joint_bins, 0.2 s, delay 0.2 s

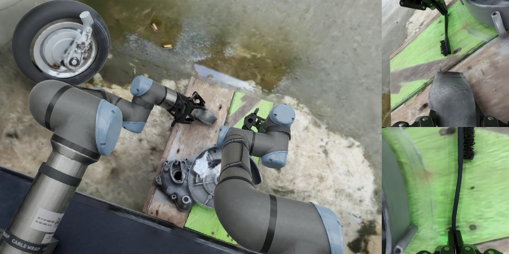R joints -74 -170 -65 -46 92 -70, 702 -226 164, -18 -2 -98, 98 -8 -18, 6. L joints -86 -177 -74 -4 44 107, 716 28 181, 23 -71 -67, -88 14 -45, 45. Camera 373 -106 1445, 21 12 -97, 48 -88 0

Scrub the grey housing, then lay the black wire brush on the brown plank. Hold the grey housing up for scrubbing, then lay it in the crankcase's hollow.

127 149 110 122 132 119 1 123 135 115 158 128 119 13
